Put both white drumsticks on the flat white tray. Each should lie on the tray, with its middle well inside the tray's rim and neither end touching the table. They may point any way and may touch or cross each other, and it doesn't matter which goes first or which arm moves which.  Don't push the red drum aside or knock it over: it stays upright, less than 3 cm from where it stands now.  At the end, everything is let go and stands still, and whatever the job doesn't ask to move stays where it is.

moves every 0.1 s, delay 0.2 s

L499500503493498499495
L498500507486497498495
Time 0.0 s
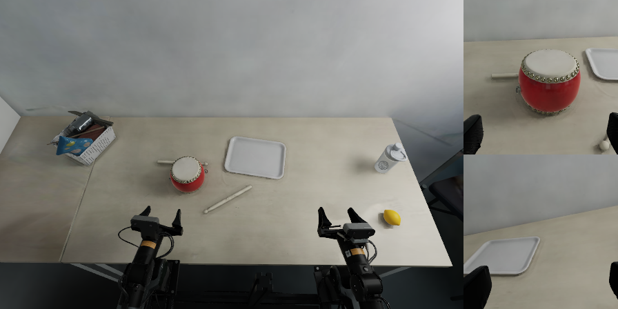C557 R582706330489517598598521508101 L442713332511530595599497489100

L496499515477493495493
L494496522472490492495
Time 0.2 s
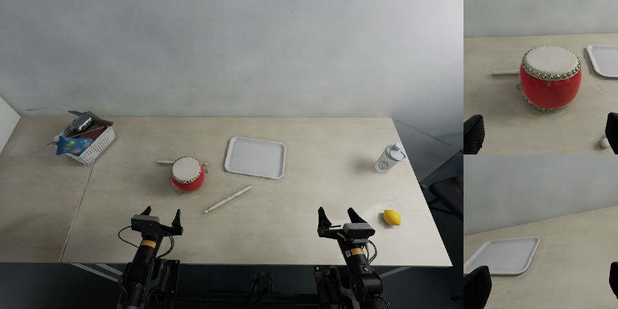C557 R582706330489517598598521508101 L442714332510534593599497490097

L491497532470485487493
L489499538469480484495
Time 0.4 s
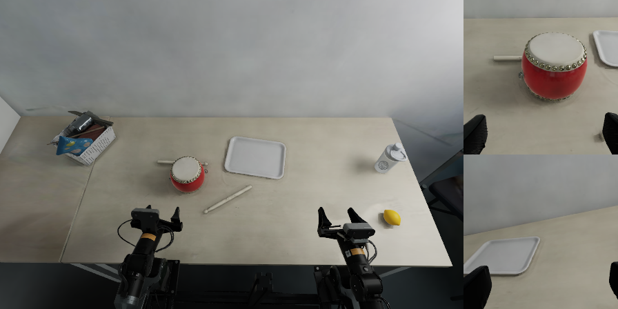C557 R582706330489517598598521508101 L441715334507547588600495494093

L487502545471476482493
L485504550473473481495
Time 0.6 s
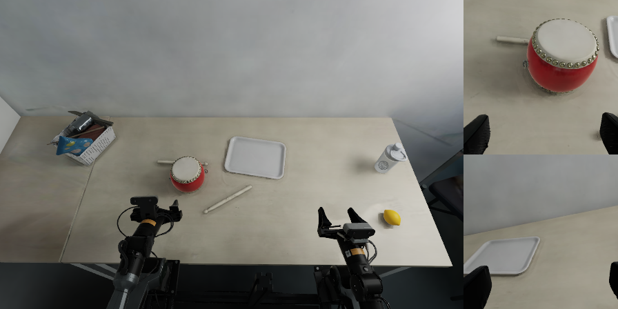C557 R582706330489517598598521508101 L440714340504563578599488505088

L483508554476470481493
L483511557477468481495
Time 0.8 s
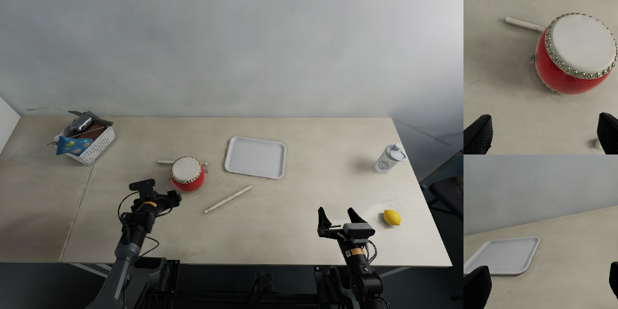C557 R582706330489517598598521508101 L438714348501575566596481521084

L483515559479466482493
L483518560481464482495
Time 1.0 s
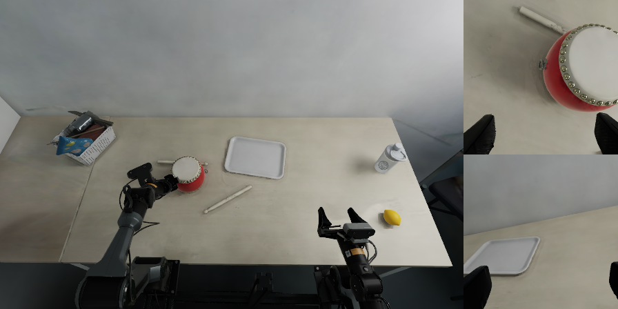C557 R582706330489517598598521508101 L435715355499582557591477535081

L483523561483462483493
L483528561484461484495
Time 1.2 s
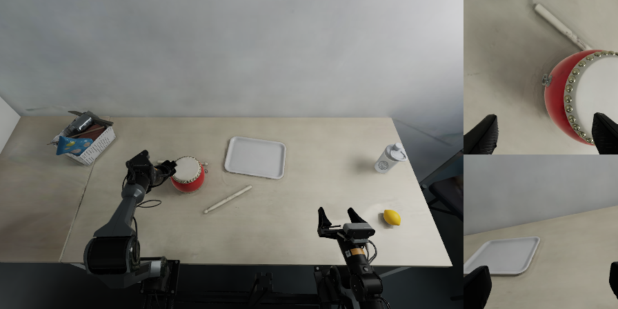C557 R582706330489517598598521508101 L432719368497591542577475559075

L484535559485461486493
L484539557485461487495
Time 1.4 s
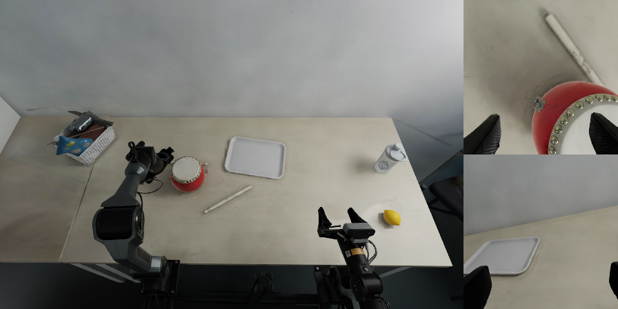C557 R582706330489517598598521508101 L429723379497595532560476576071

L487542548487464489493
L490542540488468491495
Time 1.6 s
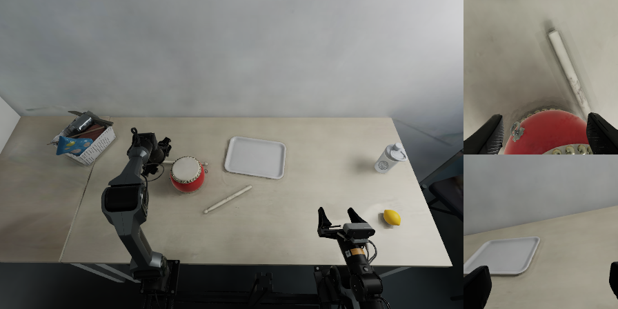C557 R582706330489517598598521508101 L426729390498597523541480589067

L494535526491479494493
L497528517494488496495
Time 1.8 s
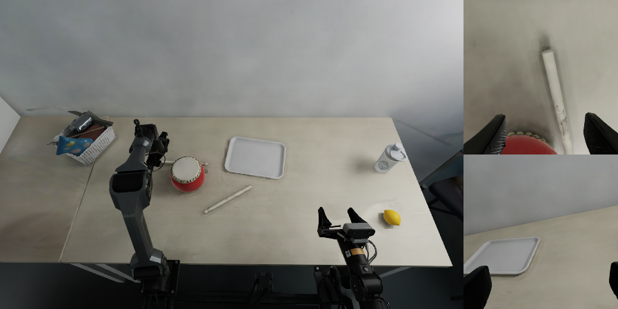C557 R582706330489517598598521508101 L424735397499598517525484595063

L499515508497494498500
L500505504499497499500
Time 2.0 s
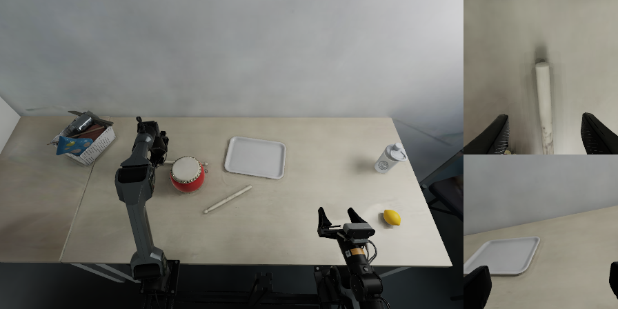C557 R582706330489517598598521508101 L422744403500599510509490599058

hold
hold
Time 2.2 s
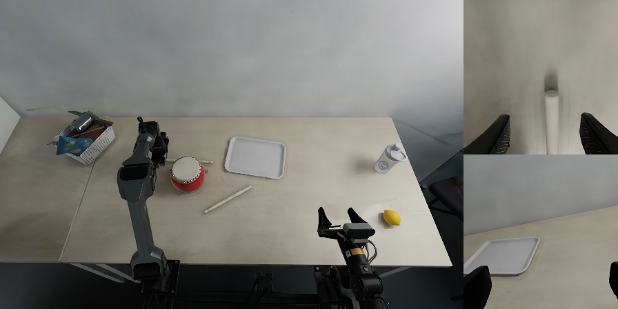C557 R582706330489517598598521508101 L422746405500600509507491599057

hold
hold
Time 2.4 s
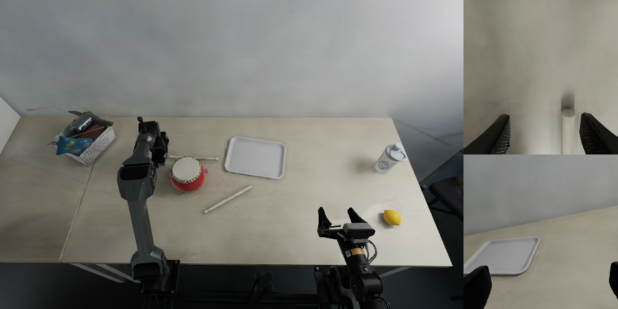C557 R582706330489517598598521508101 L422746405500600509507491599057

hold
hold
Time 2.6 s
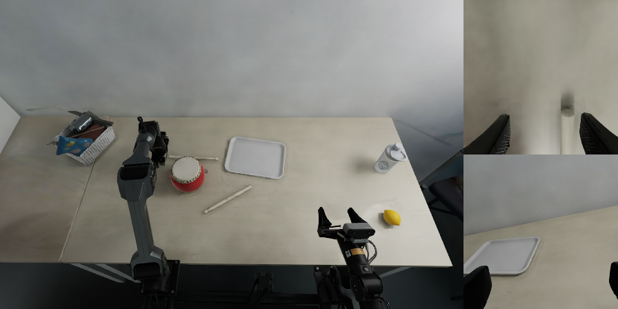C557 R582706330489517598598521508101 L422746405500600509506491599057

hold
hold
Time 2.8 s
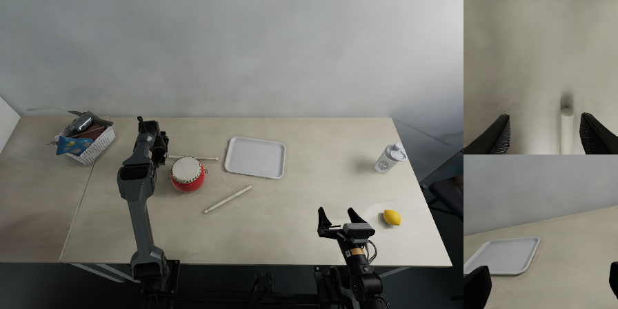C557 R582706330489517598598521508101 L422746405500600509506491599057

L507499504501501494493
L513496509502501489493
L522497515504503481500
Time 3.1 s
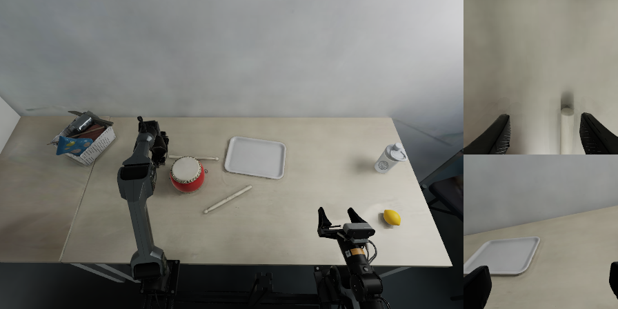C557 R582706330489517598598521508101 L422746405501600509505491599055

L528498520506504475500
L525507517506505475500
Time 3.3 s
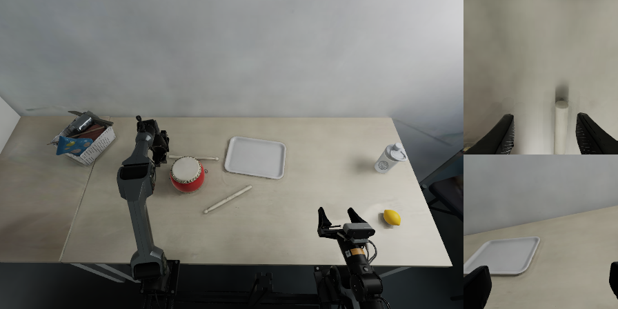C557 R582706330489517598598521508101 L424746406506599509504490599051

L519515512506505476500
L511519506505504482500
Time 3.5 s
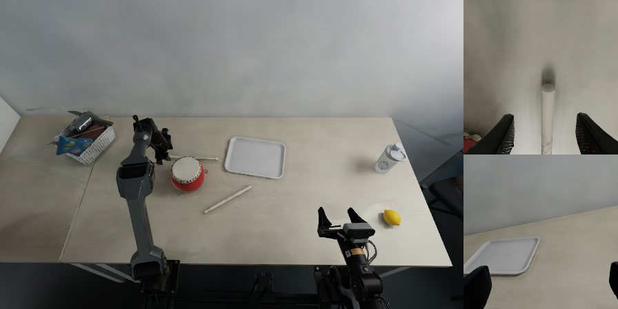C557 R582706330489517598598521508101 L429746410523597512503487599050

L506519503504503487500
L503518501503502493500
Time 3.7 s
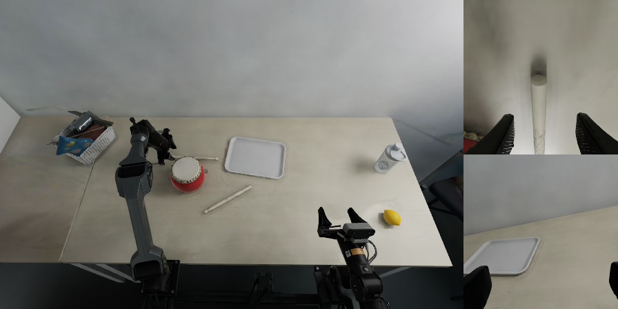C557 R582706330489517598598521508101 L432749411536592514503484599050

L501517501502501497500
L501515501501501500493
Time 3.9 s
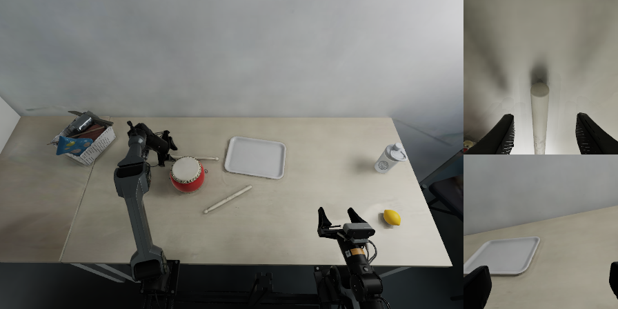C557 R582706330489517598598521508101 L432752411543589514502483599050

L500513501501501501493
L500514500501501501487
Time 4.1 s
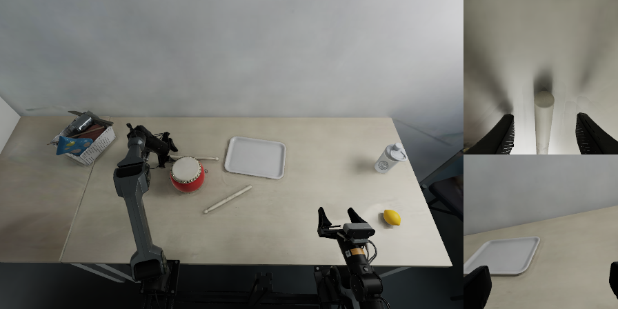C557 R582706330489517598598521508101 L432753411545588514502483598049

L500515500501501501489
L499516500501501501484
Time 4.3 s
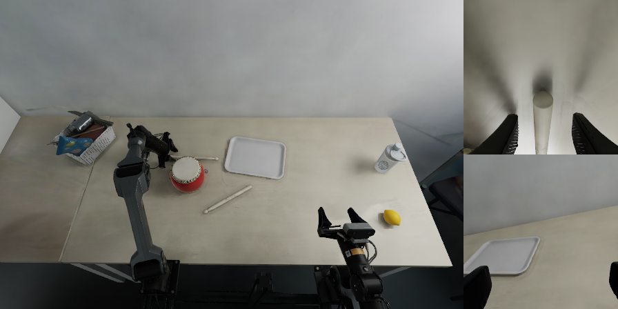C557 R582706330489517598598521508101 L432753411545588515502482598042

L499516499500500501488
L499515499500500502478
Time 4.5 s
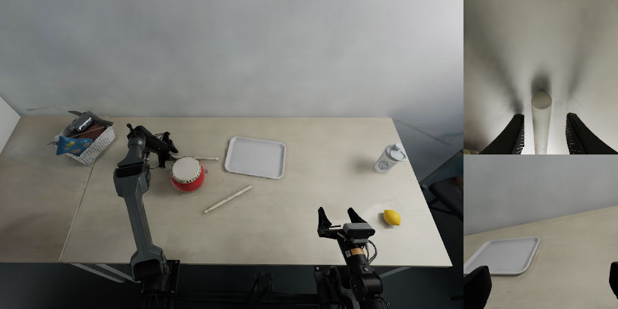C557 R582706330489517598598521508101 L433754412545588515503482598031

L499515498500500502483
L499514498500500502493
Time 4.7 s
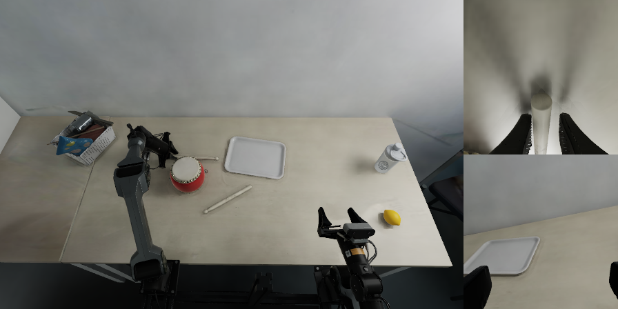C557 R582706330489517598598521508101 L433754412546588516503481598019

L499514498499501502494
L499514498499501502494
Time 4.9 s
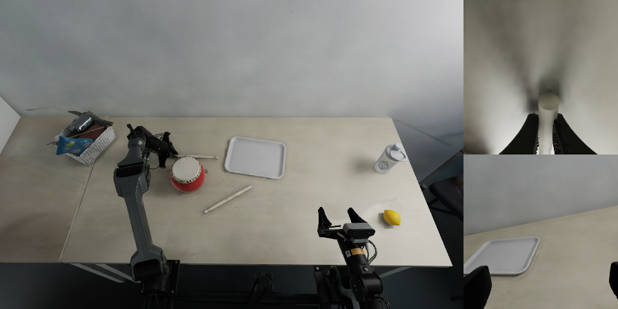C557 R582706330489517598598521508101 L433754412546588516502481598013

L499514498
L499514498
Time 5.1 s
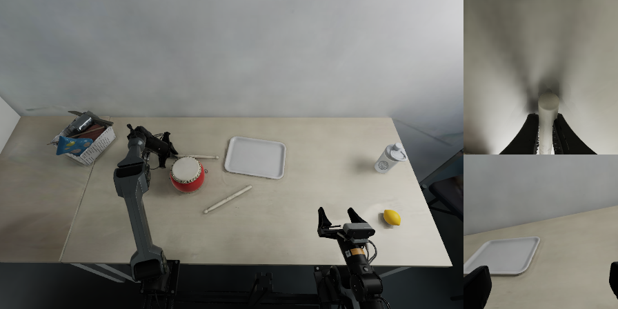C557 R582706330489517598598521508101 L433754412546588516502481598013

L499514498
L499514498
L499514498
L499495499500500501490
L499477501
L500462509506500501490
L500447518513500502490
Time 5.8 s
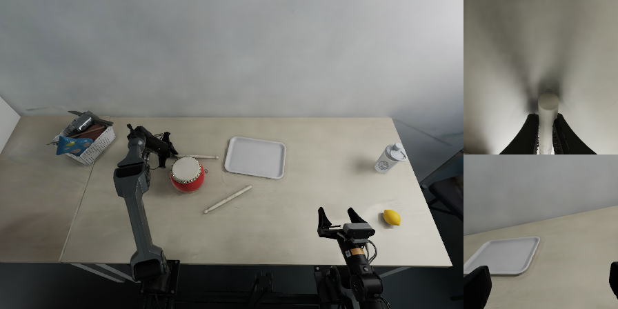C557 R582706330489517598598521508101 L433754412545588516502481598013

L501441521516501501490
L503442521517501501490
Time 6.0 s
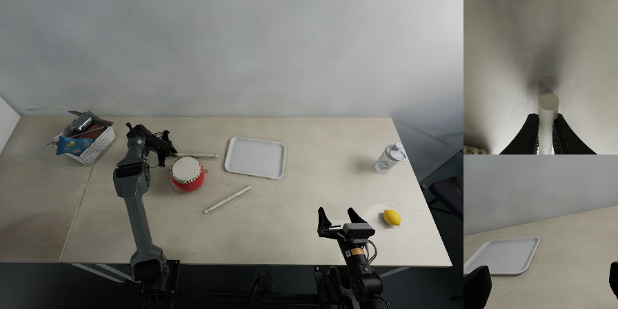C557 R582706330489517598598521508101 L432750413545588518502479598013

L503459514512501500490
L502475509508501500490
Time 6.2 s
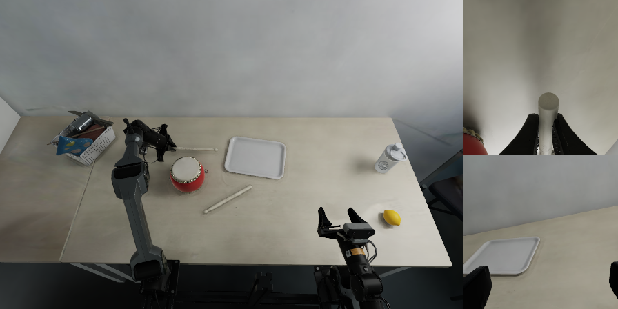C557 R582706330489517598598521508101 L432742416544586525502472596013

L502485506505501500490
L501488504504501501490
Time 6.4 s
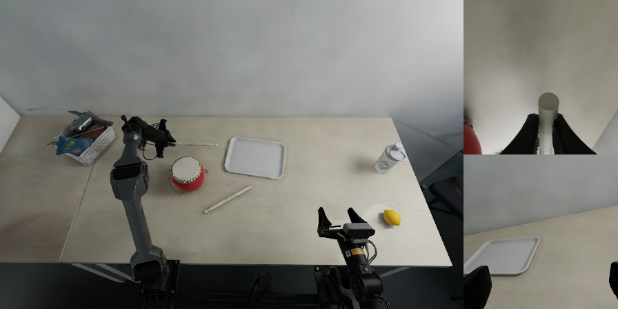C557 R582706330489517598598521508101 L433737418545585528502467594013

L501488504504500501490
L501489504504500501490
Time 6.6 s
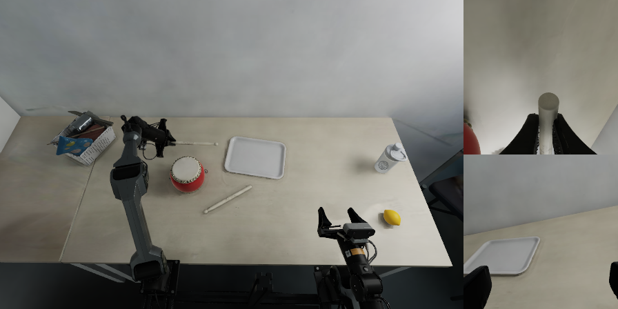C557 R582706330489517598598521508101 L433736418545585529502467594013

L501491504503500500490
L502494502
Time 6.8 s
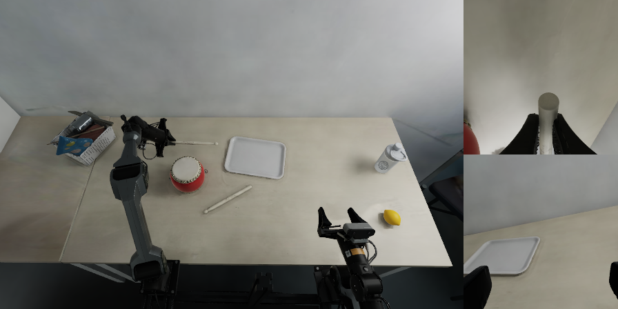C557 R582706330489517598598521508101 L433735418545584530502466594013

L502497501
L501498500
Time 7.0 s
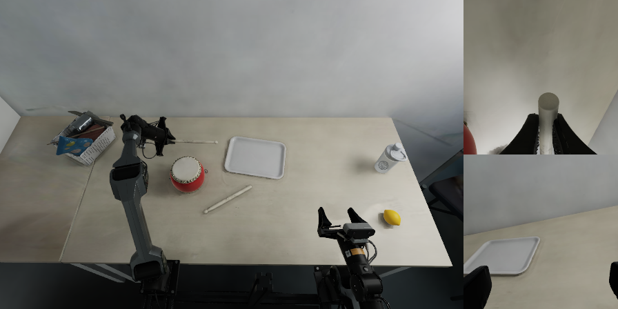C557 R582706330489517598598521508101 L433734419544584531502464593013

hold
hold
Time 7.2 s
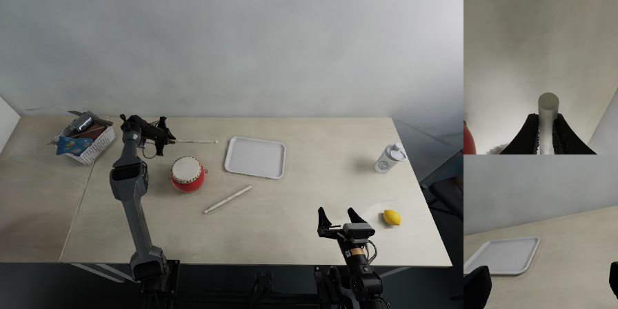C557 R582706330489517598598521508101 L433734419545584531502464593013

hold
hold
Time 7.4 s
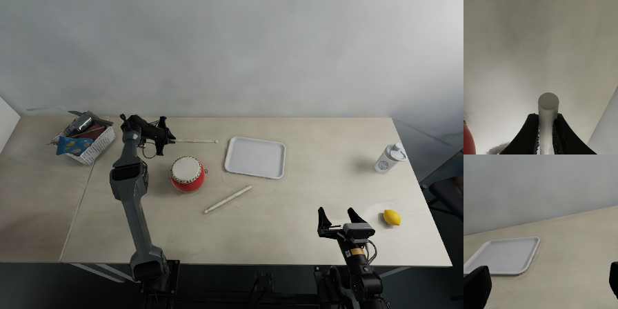C557 R582706330489517598598521508101 L433734419545584532502464593013

hold
L512495502501502501490
L525489504502503501490
L544485506
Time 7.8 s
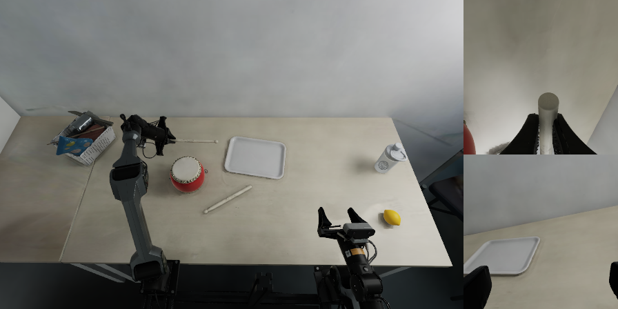C557 R582706330489517598598521508101 L433734419545584532502464593013

L555484507500500501490
L564488507
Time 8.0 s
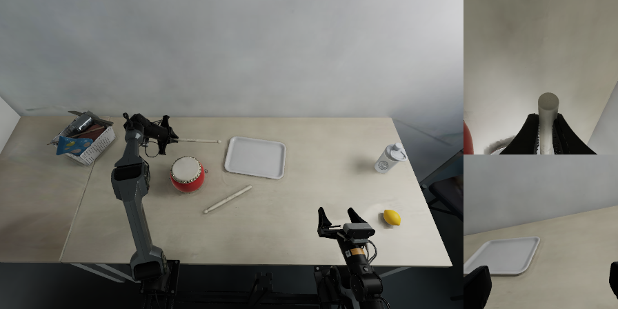C557 R582706330489517598598521508101 L438732419545583531505462593013

L567492506498496501490
L568499504498496501490
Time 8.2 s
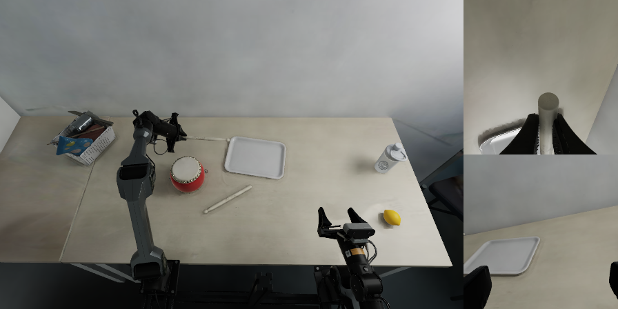C557 R582706330489517598598521508101 L449729420546583531506462592013

L567505504497495501490
L565513503497495500490
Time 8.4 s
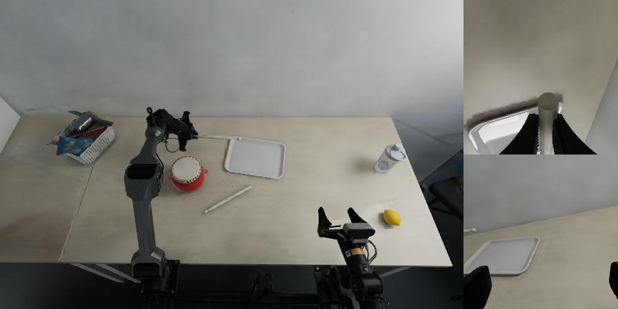C557 R582706330489517598598521508101 L461728421545584530506463593013

L564522503496494500490
L560536501494493500490
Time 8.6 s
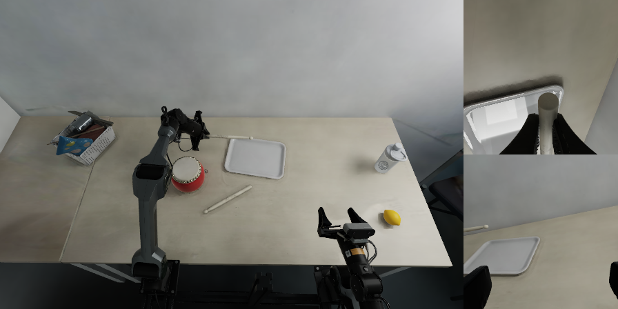C557 R582706330489517598598521508101 L473727420545584530505464593013

L556545500493492501490
L541548500493495502490
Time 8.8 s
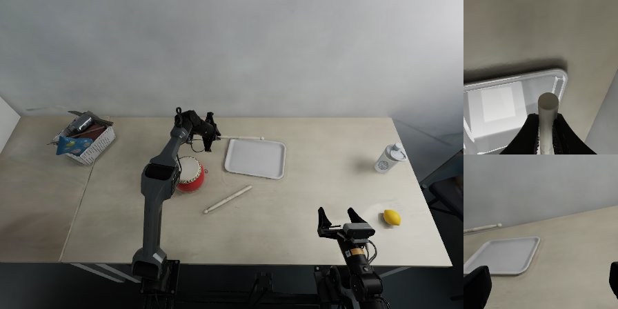C557 R582706330489517598598521508101 L485730420545584529503466594013

L528546501495498502490
L515537501496500502490
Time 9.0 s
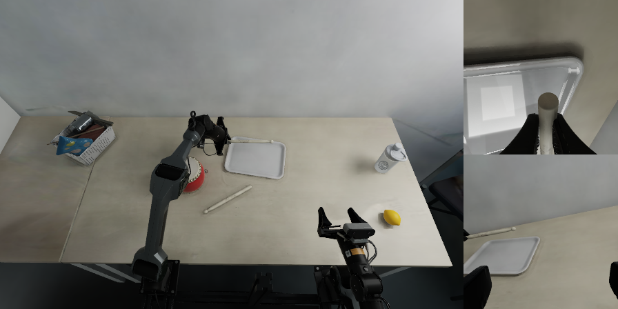C557 R582706330489517598598521508101 L495737419544586527500470595013

L505530503498500502490
L500520503
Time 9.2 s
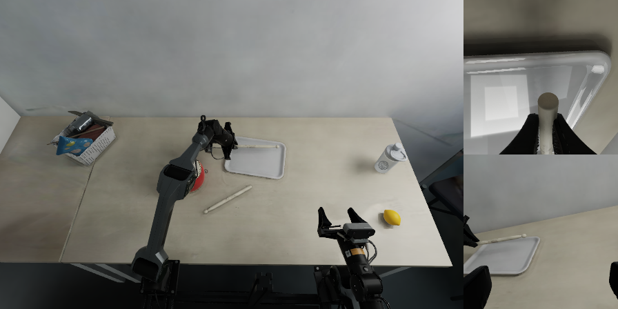C557 R582706330489517598598521508101 L501744418543587524501473596013

L498514503
L498509503
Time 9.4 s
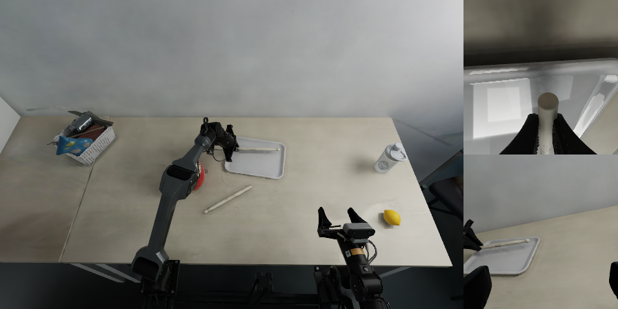C557 R582706330489517598598521508101 L502748418543587523501474597013

L498507502
L498507502
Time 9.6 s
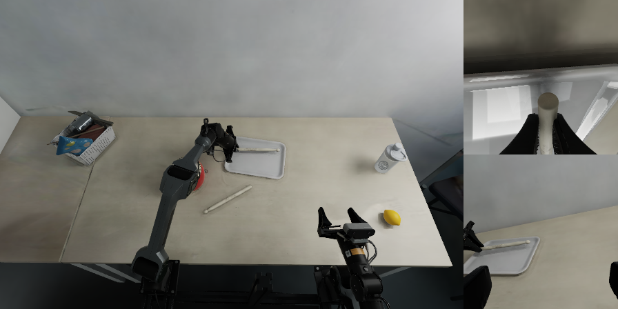C557 R582706330489517598598521508101 L502749418543587523501474597013

L498506502
L498506501
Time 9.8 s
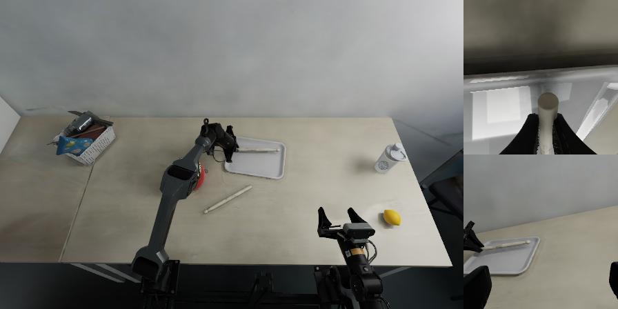C557 R582706330489517598598521508101 L502750419543587523501474597013

L498506501
L498506501
L498505500
L498502500
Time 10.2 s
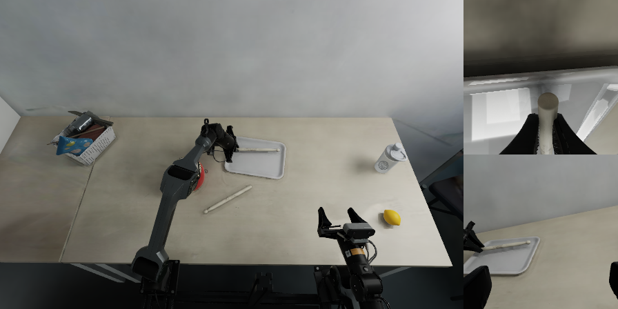C557 R582706330489517598598521508101 L502750419542588523501474597013

hold
hold
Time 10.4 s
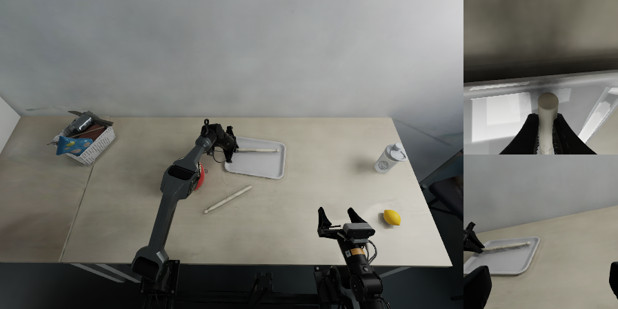C557 R582706330489517598598521508101 L502751419542588523501474597013

hold
R494502502494496496500 L499500500499500500524
R487505504489492493500 L499498500499500500524
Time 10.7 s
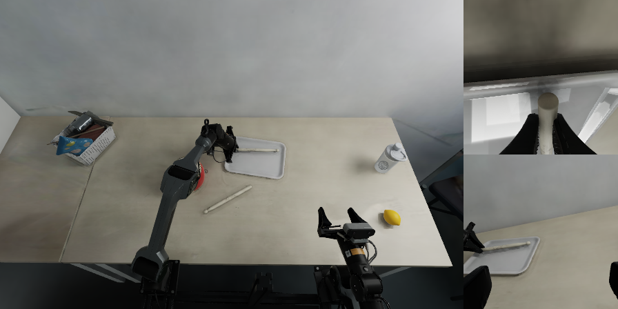C557 R582706330489517598598521508101 L502751419542588523501474597013

R477509506482485486492 L500494500499500500516
R470511508477480481492 L500490499
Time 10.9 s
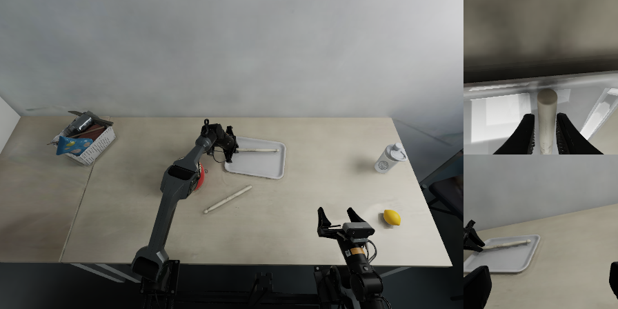C557 R581706330487520597598520509101 L502751419542588524501474596026

R463513510475475477491 L498479498500500500500
R459515511475472475495 L497469497502500499500
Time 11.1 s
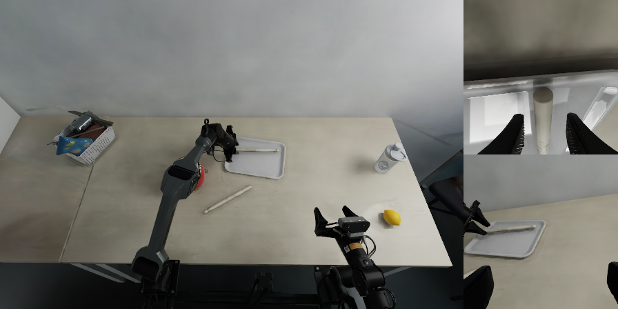C557 R577708331480532593598515515095 L502750420542588524500473596035

R456517512477469474494 L490451495505500499500
R454518512478467474495 L483440493506499499500
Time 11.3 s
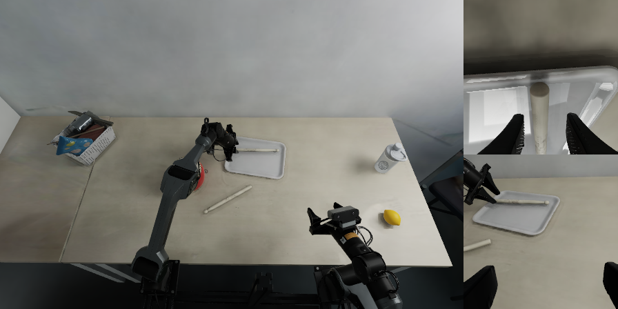C557 R571709333472549583596506528090 L501748420542588524500473596035

R450519512480464475493 L469439489507499501500
R447520512482463476495 L457443486507499502500
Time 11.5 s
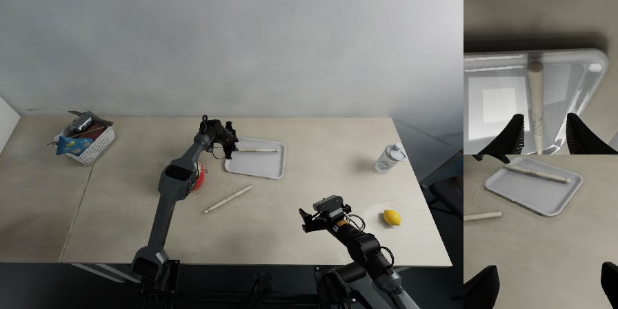C557 R565711335468561573592499540087 L501743419542587526500472596035

R444522513484461478494 L446455482505499504500
R442522514486459481500 L441463481505499505500
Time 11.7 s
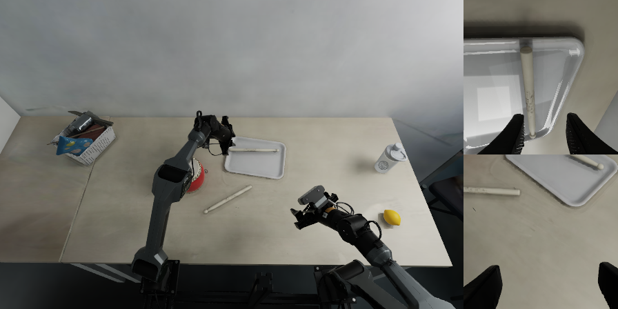C557 R555715339465576554578492562081 L496729417542585531498467594035

R440524514488457484494 L437472479504498505500
R437525514489456487495 L435477478503497505500
